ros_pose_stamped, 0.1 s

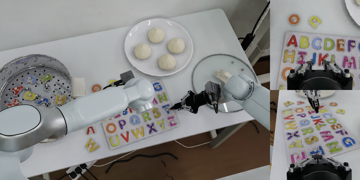R 462 -221 14, 18 69 -70, 97 -24 1, 0. L 505 -47 55, 25 5 -97, 17 -99 0, 25. Camera 118 33 1071, 40 -11 -91, -26 -96 0
right_pose: {position: {x: 0.4618, y: -0.2205, z: 0.0142}, orientation: {x: -0.725, y: -0.568, z: -0.307, w: 0.237}}
right_gripper: {position: 0.0000}
left_pose: {position: {x: 0.5050, y: -0.0469, z: 0.0551}, orientation: {x: -0.988, y: -0.084, z: -0.128, w: 0.013}}
left_gripper: {position: 0.0247}

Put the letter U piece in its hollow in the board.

right_pose: {position: {x: 0.4606, y: -0.2216, z: 0.0123}, orientation: {x: -0.727, y: -0.568, z: -0.305, w: 0.236}}
left_pose: {position: {x: 0.5687, y: -0.0252, z: 0.0586}, orientation: {x: -0.985, y: 0.023, z: -0.172, w: -0.001}}
left_gripper: {position: 0.0251}
